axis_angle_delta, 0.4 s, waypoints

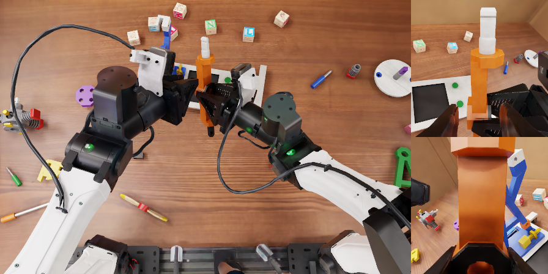R 347 34 214, 61 78 -16, 67 -61 -42, 38. L 339 73 277, 67 -62 -41, -50 -78 37, 35. Camera 37 35 886, 30 0 -95, -1 -100 -1

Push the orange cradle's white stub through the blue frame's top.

right position: 0.0 0.0 0.0; rotation: -0.08 -0.46 0.88 0.1; gripper: 2.5
left position: 3.2 -3.0 -2.2; rotation: -0.35 0.86 0.38 1.3; gripper: 3.6
